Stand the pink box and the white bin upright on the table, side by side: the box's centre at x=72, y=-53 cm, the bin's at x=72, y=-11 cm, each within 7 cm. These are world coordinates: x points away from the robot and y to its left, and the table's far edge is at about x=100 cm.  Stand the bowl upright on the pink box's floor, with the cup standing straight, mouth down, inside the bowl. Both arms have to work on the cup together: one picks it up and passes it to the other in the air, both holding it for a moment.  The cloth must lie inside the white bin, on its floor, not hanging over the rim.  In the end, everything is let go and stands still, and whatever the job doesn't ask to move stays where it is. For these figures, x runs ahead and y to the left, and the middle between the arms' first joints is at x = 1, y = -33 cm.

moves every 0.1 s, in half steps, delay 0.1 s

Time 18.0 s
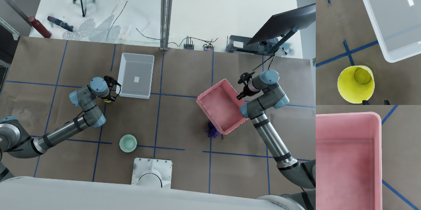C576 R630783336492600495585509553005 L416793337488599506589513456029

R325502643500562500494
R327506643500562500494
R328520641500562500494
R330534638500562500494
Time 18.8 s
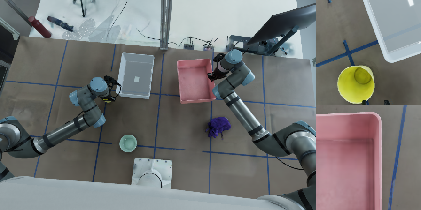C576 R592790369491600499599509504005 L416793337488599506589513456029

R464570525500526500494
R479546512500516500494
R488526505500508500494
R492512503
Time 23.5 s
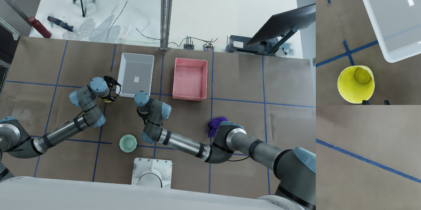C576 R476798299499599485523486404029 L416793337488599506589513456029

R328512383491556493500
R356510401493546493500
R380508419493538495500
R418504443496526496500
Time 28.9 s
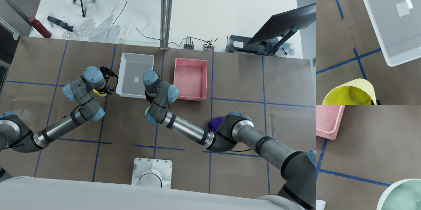C576 R495783323503598480515480403004 L416773342489599506589513457004

R669502673500478500496 L500504500
R669502673500478500496 L500504500
R669502673500478500496 L500504500
R671502673500478500496 L500504500
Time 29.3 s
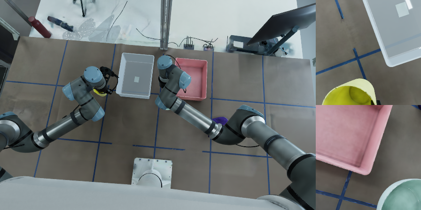C576 R515783344505598481524480405004 L416773342489599506589512457004

R669502671500478500496 L498504500
R667500671500478500496
R653502658500480500496
R644506647500482500496
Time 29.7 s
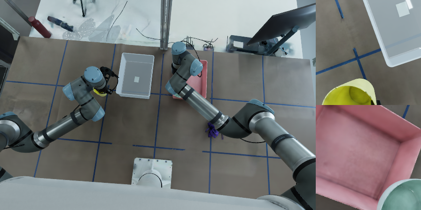C576 R535784364506598481533480408004 L416773342489599506589513457004

R615514618500486500496
R591522594500488500496
R562520562500492500496
R538514539
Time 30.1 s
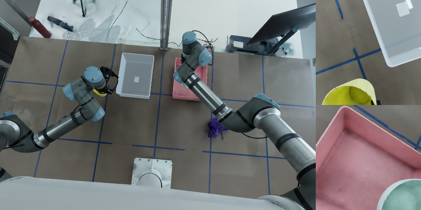C576 R550785379508598481539480410004 L416773342489599506589513457004

R522508522
R511504511
R507502507
R504500504
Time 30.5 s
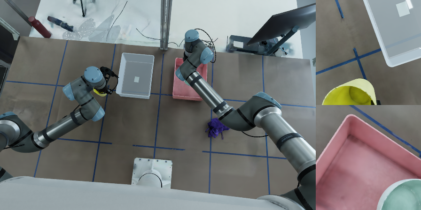C576 R553787383508598481540480411004 L416773342489599506589513457004

R504500504
R504500504
R504500504
R502500504
R502500502
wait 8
R501526506 L528490493495498486495
R499554508 L555480487492496475495
R499590508 L592468479486492455495
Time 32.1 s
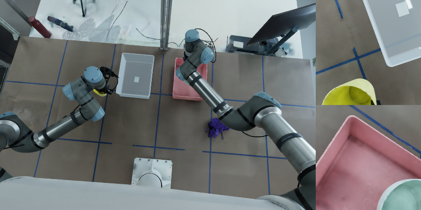C576 R553787383508598482540480411004 L416773342490599505589511457004

R494618503 L622456473482490441495
R492628499 L644448469480488432495
R494630497 L655442465479486424495
R495616494 L659438463477486422495
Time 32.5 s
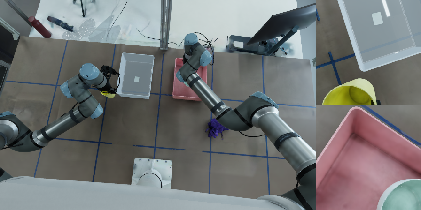C576 R554799385508598482540480410004 L430768339513599499591488460004

R495604494 L661436461476486420495
R495584492 L659436459477486422495
R495568494 L657436459477488422495
R493548495500500500522 L655436459477488422495
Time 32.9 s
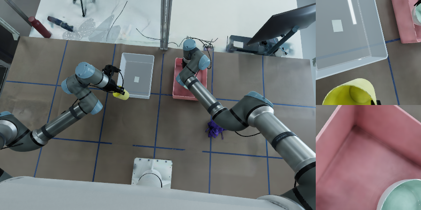C576 R554812385508598482540480410004 L450761336545589493584455469004

R493532495500500500522 L655438455475490422495
R493520495500500500522 L657436455475490422495
R493512495500500500522 L659436455474488420495
R494480497500498500516 L661434457474488420495
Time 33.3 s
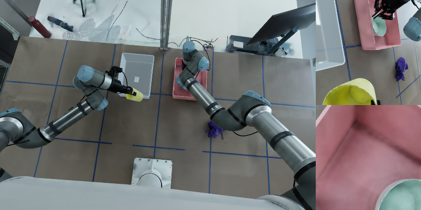C576 R554816385508598482540481410017 L469753331572569489566428478004

R492450499 L661434457474488418495
R489410495500498504500 L655434459475488422495
R493382489503498508500 L647436460477488424495
R489368473510496525500 L625444466480490436495
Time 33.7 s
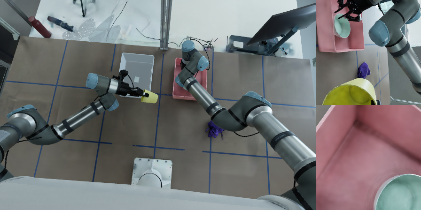C576 R552811384507598483541481411026 L488746327591541488539409489004

R482366456518492543500 L608452470483492443495
R475370430526488560500 L574466479488494461495
R470372410531486573500 L549480485492498475495
R466376391534484581518 L527490491495498486495
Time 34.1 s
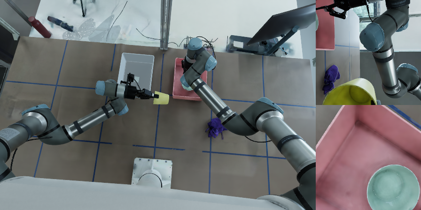C576 R549796381493599489545494411026 L501740324598517490517401497004

R462378375536484585518 L516496495497500494495
R461382365536482587533 L508498495
R461386357538482589533 L506500495
R460390353538482589540 L504500496
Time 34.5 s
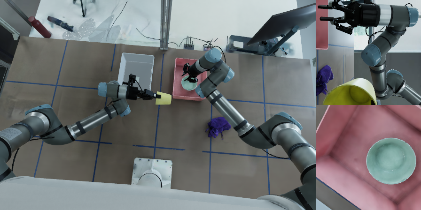C576 R544782368459591503547524415039 L503739323599513490513401498004

R462392351538482589531 L504500498
R460396347536480589534 L504500498
R459398345536480589527 L504500498
R462398347537480591519 L504500498
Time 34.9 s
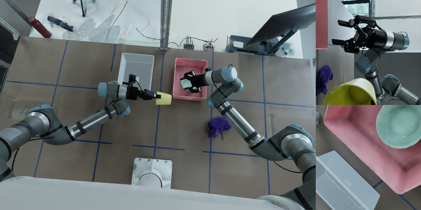C576 R539769352428569513539554425070 L504739323599513490513401498004

R464400349537482591511
R466402353536482589505
R466402355536482587500
R472414370531484577500
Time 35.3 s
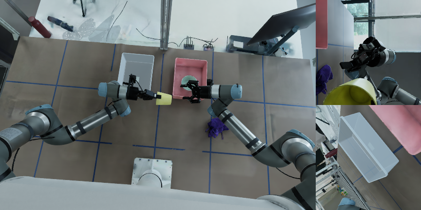C576 R534757334407535515519577439086 L504739323599513490513401498004

R475424388526486568500
R485448421519490548500
R491468449511494531500
R495484470505498516500
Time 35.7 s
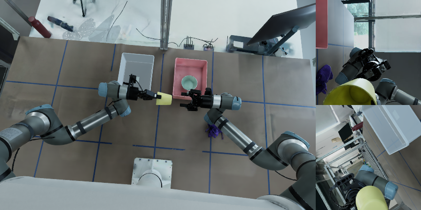C576 R530748321401505511499586449086 L504739323599513490513401499004

R497492484503498508500
R497498492
R500500496
hold
